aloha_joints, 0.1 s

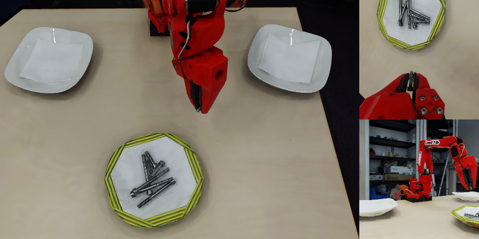R joints -9 -2 12 63 -149, 224 32 77, 30 5 -95, -74 -62 -27, 5. Camera 460 10 457, -47 0 -88, 0 100 0
[-0.164, -0.039, 0.207, 1.095, -2.592, 0.05]

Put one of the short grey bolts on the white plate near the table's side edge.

[-0.286, -0.185, 0.372, 1.061, -2.594, 0.00]
